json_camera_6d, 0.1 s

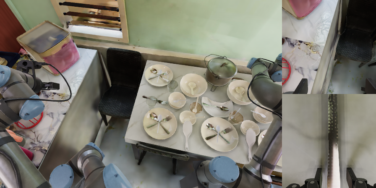R 961 -41 1271, 16 61 78, 48 -74 48, 42. L -452 -27 803, -2 7 100, 100 -5 3, 88. Camera 1075, -3 -55 -83
{"right": {"position": [0.961, -0.041, 1.271], "rotation": [-0.862, -0.298, 0.410, 0.481, -0.736, 0.476], "gripper": 0.042}, "left": {"position": [-0.452, -0.027, 0.803], "rotation": [-0.048, -0.996, 0.072, 0.999, -0.046, 0.025], "gripper": 0.088}}

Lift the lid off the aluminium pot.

{"right": {"position": [0.958, -0.046, 1.263], "rotation": [-0.862, -0.298, 0.410, 0.481, -0.736, 0.477], "gripper": 0.042}, "left": {"position": [-0.452, -0.027, 0.803], "rotation": [-0.048, -0.996, 0.072, 0.999, -0.046, 0.025], "gripper": 0.088}}
